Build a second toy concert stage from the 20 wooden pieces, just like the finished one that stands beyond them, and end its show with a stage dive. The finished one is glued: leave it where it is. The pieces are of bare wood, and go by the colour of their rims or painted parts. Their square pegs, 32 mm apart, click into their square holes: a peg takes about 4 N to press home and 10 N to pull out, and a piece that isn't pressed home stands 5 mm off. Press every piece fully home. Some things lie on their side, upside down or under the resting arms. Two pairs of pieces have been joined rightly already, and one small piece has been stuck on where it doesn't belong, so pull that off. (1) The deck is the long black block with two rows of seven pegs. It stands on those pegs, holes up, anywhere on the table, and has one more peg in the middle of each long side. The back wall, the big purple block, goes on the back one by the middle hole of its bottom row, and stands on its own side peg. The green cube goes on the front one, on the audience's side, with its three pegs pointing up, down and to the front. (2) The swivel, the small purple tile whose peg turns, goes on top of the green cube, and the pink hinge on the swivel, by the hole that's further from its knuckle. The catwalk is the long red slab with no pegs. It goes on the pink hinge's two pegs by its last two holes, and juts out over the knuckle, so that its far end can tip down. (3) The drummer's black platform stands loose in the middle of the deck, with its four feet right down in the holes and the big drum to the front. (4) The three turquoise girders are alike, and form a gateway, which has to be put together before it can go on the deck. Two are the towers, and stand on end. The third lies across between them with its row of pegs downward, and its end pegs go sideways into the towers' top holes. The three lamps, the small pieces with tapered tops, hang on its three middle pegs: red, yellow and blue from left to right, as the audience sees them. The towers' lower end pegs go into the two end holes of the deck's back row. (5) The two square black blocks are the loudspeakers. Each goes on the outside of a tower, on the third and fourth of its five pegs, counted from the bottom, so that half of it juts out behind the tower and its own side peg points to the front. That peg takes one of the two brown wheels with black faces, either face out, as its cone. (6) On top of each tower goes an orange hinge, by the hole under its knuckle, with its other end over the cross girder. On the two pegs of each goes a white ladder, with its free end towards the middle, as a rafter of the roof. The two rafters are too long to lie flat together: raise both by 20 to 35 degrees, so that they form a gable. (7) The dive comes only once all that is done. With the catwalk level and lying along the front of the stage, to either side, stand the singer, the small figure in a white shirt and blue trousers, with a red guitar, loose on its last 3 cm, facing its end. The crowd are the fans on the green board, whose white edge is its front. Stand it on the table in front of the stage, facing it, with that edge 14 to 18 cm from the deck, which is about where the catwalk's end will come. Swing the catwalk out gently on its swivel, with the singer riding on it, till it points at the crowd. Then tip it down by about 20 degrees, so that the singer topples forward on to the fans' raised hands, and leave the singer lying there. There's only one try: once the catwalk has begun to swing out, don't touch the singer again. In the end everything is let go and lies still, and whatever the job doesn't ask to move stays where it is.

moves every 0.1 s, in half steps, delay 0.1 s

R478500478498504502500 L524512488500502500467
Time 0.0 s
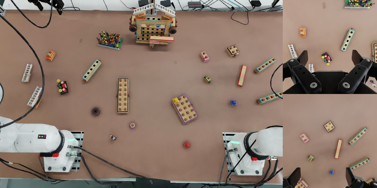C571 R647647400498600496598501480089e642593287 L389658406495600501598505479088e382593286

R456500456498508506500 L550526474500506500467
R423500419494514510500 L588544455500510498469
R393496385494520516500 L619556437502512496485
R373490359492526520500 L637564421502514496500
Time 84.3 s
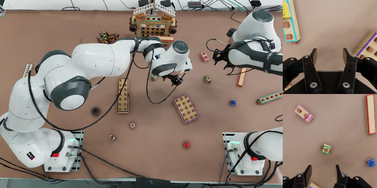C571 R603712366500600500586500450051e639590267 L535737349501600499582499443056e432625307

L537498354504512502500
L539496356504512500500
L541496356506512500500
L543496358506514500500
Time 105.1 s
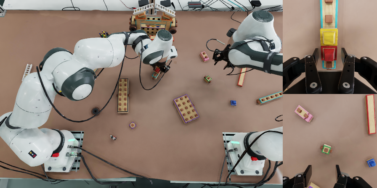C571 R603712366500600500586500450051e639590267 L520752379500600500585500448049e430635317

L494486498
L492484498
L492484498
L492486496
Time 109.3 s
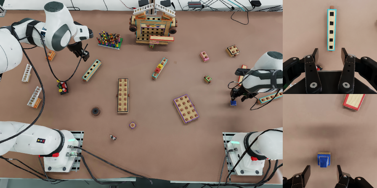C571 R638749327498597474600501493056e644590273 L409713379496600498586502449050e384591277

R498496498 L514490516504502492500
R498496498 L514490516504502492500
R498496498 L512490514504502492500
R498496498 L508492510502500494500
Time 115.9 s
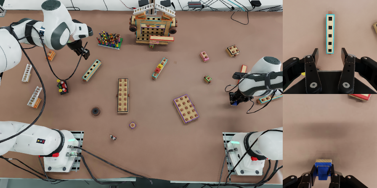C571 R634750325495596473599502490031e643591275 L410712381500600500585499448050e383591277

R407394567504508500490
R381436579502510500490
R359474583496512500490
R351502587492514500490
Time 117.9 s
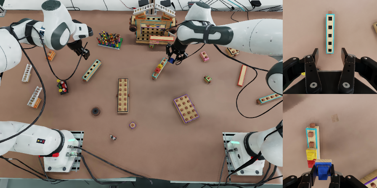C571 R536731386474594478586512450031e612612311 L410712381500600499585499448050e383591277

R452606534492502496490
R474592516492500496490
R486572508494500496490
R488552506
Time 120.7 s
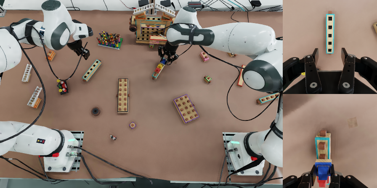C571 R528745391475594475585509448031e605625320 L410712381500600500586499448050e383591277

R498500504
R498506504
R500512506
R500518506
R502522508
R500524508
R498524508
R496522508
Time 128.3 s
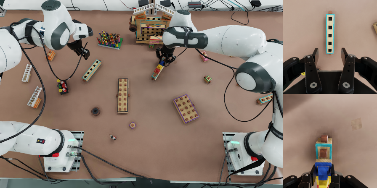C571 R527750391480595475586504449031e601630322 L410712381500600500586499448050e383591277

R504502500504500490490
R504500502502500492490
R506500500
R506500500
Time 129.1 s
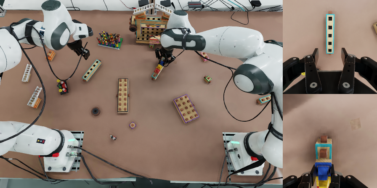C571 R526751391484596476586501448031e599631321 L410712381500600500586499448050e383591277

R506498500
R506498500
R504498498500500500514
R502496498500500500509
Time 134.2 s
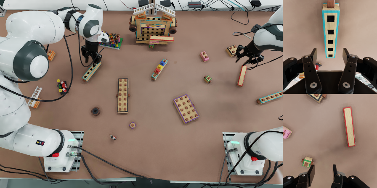C571 R633713372493599492584502446040e644590272 L412741384473586457585500447055e395613320

R518488512504492496500
R518488512504492494500
R518486514504494494500
R514486512502494496500
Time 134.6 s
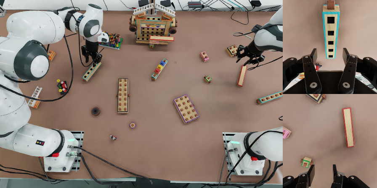C571 R633713372494599492585501447040e644590272 L412741384473586457585500447055e395614320

R510488510
R506490508
R502494506
hold
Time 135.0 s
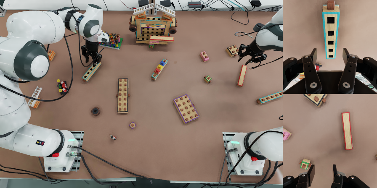C571 R635712373495600494586501449040e645590271 L412741384473586457585500447055e395614320

hold
R496502498
R498502498
R498504500
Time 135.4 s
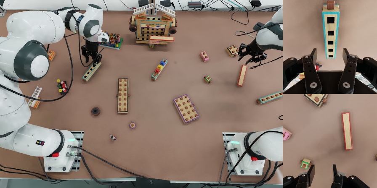C571 R635711373495600493586501449040e645590271 L412741384474586457585500447055e395614320

hold
R500504502
R500504502
R500504502
R500504502
R500504502 L494516492
R500504502 L488532484
R500504502 L482554472
R500504502 L478574464
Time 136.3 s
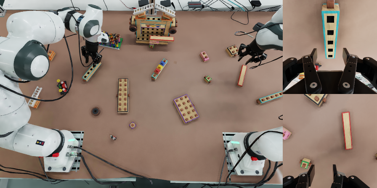C571 R635711373495600493586501449040e645590271 L412742383474586457585499447055e395614321

L478578464
L480574466
L484558476
L486544482
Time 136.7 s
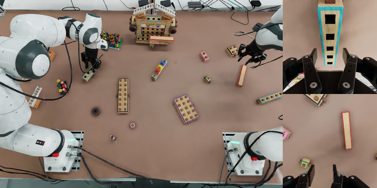C571 R635712373495600492586500449040e645590272 L409752378474586456585498448056e394615322

L490528490
L492518494
L494512498
L496512500
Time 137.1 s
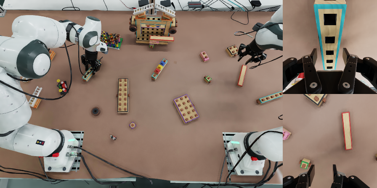C571 R635712373495600493586500449040e644590272 L408755376475586455585498448056e394616323

L496512498
L496512498
L494510498
L494506498
L494502500
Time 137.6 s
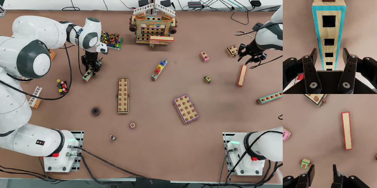C571 R635712373495600493586500449040e644590272 L408756376475586456585498447056e394616323

L494498502
L496496502
L498496502
L500496500
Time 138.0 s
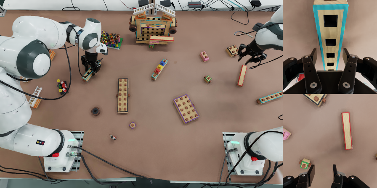C571 R635712373495600493586500449040e644590272 L408757376474586457584499446056e394616323

L502496500
L502496500
L502496500
hold
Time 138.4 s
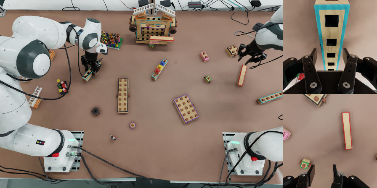C571 R635712373495600493586500449040e644590272 L408756376474587457585499447056e394616323

hold
hold
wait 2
L500500498500500502460
L500500498500500502460
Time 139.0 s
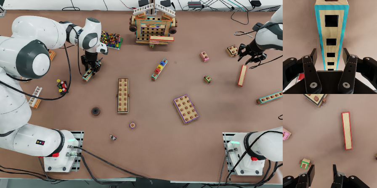C571 R635712373495600493586500449040e644590272 L408756376474587458585500447054e394615322

L500500498500500500460
L500500498500500500461
L500500498500500500468
L500500498500500500468
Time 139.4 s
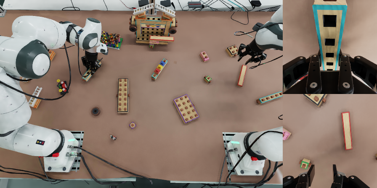C571 R635712373495600493586500449040e644590272 L408756376474587458585500447032e394615322

L500500498500500500468
hold
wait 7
R470496496500508506516 L504470502
R442492492498514510516 L506440500
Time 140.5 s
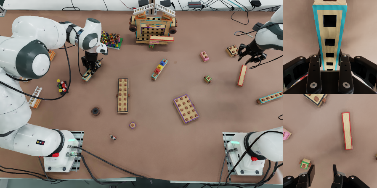C571 R635712373495600493586500449040e644590272 L408756376474587457585500447032e394615322

R392484487494528520516 L518394496500500494490
R356478481490540528500 L532356488498502490490
R334472477482550536500 L570348477498506468490
R326468473476556540500 L600354465496512446490
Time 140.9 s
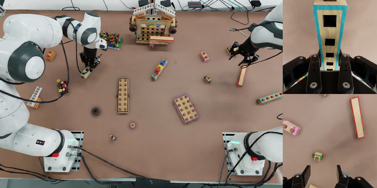C571 R620711372485598492576506436056e643590272 L410743377474587459585500447032e393610316

R328466473468562544500 L630394453499516428490
R330466477464564544500 L644428445499520422490
R332468481458562544500 L656460445503520418490
R334472485452560544500 L664480449507522416490
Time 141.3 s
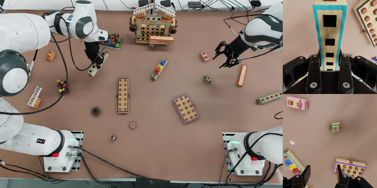C571 R593706367459590487549510414056e642590273 L430725371501592460576473441032e390601303

R332474487446558542500 L668486453513522414490
R330476489444554542500 L668484457515520412490
R326476491440550540500 L666478461519518414490
R322476491438546538500 L664472463523516414490
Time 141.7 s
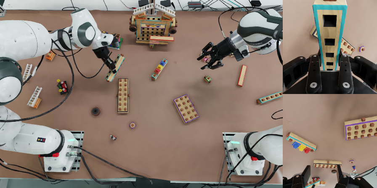C571 R564702363433572481516489402056e638591277 L460723361540584463548446431032e390598298

R324476493440540536500 L666470467527514418490
R326476495442534534500 L666468467529512420490
R344478497452526528500 L664470471529510426490
R360480501460520524500 L664472475527508430490
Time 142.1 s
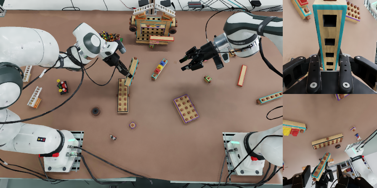C571 R542699359420555478502465406056e632593283 L481720354565568468523441422032e392598297

R388488503472514518500 L650478483522506440490
R410496503482510512500 L638482491518502450490
R444498508490506508500 L618484503514500460490
R466498514494504506500 L604480513512498466490
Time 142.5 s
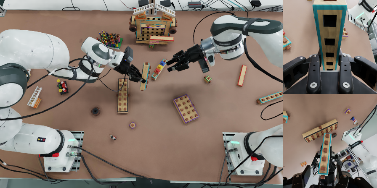C571 R526698357415546476499452412056e627595288 L500718346580553471505446416032e394599300

R482496518498504506500 L578480523508498474490
R488492518498504504500 L556482530506496482490
R488492516500504504500 L542484534504496486490
R488492516500504504500 L536482534504496486490
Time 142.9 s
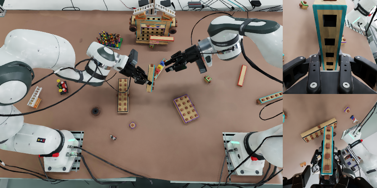C571 R524698357414545475499451413056e626595290 L507718345583548472500449414032e396601303

R490496514 L536482530502496486490
R494500510 L534484530502496486490
R496502506 L530488524502496488490
L522494516500498492490
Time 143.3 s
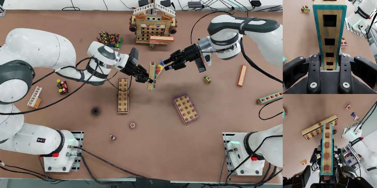C571 R523698359413544476498450413056e625596290 L510716347585545473500450414032e396602304

L512498506
L506498500
L500496498
L498494496
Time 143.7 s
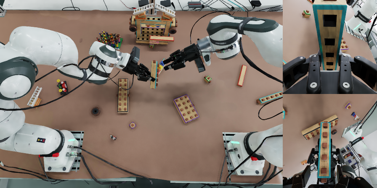C571 R522698359413544476498450413056e625596291 L512716349586543474499450414032e397604307

L496496496
L496496496
L496496496
L496496496
L496496496
L496496498
L494496498
L494496496
L494498496
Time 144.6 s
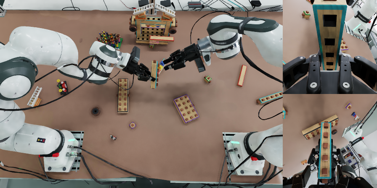C571 R522698359413544476498451413056e625596291 L512716349587543474499450413032e397604306

L494502496
L494502496
L496502498
L496502498
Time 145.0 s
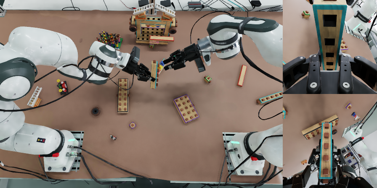C571 R522698359413544476499451413056e625596291 L512715349586543474499450413032e397603306

hold
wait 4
R486506494
R472514490
R454522484
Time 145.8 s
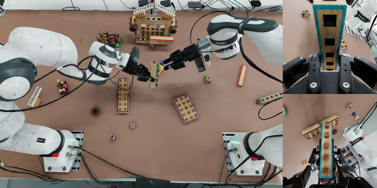C571 R521698359413544477498451413056e625596291 L512716349586543474499450414032e397603306

R440532480
R438540482
R440542486498500498500
R450538496
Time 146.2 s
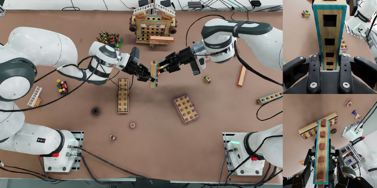C571 R515700355413544477498451413056e623596291 L512716349586543474499450414032e397603306

R458530502
R468522508
R476518510
R482514510
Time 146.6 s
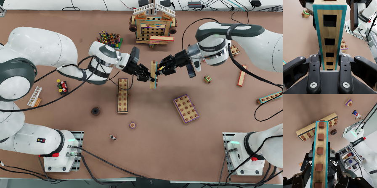C571 R511702354413544477498451413056e621597292 L512716349586543474499450414032e397603306

R484514510
R484514510
R484514508
R486514508
R488512506
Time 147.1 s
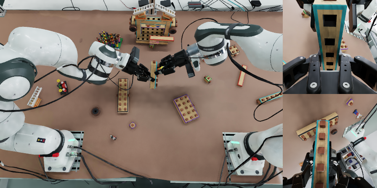C571 R510703354413544477498451413056e620598293 L512716349586543474499450414032e397603306

R494506504
hold
R504496502
R506494500
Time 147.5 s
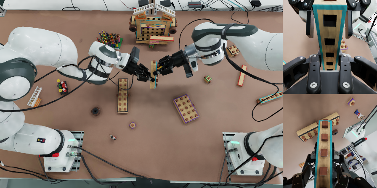C571 R508705355413544477498450413056e618599295 L512716349586543474499450414032e397603306

R504494498
R504494496
R502494496
R502494496
R504494496
R504494496
R504494496500500500460
